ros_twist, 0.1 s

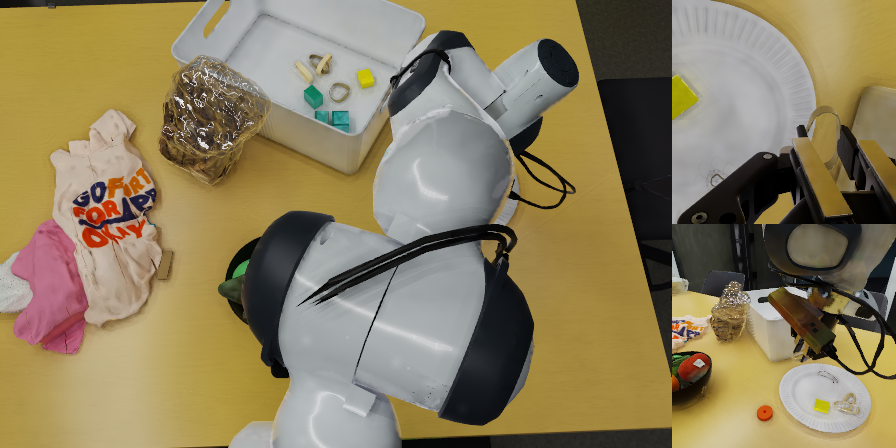R 488 -222 99, 17 34 -93, 38 84 38, 27. Camera -2 -5 1014, 40 -5 -92, -14 -99 0

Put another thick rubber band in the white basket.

twist: {linear: {x: 0.000, y: 0.000, z: 0.000}, angular: {x: 0.00, y: 0.00, z: 0.00}}
gripper: {position: 0.000}
